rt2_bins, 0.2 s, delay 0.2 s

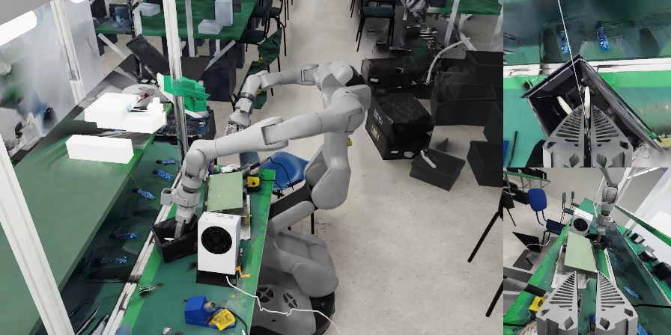R 427 -112 230, 36 74 -56, 92 -18 35, 46. L 662 273 67, 26 3 -96, -24 -96 -10, 12. Camera 502 1573 1275, -8 -82 -56, -100 10 0

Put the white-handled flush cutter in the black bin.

0 128 128 128 128 128 128 154 126 128 121 128 129 128 255
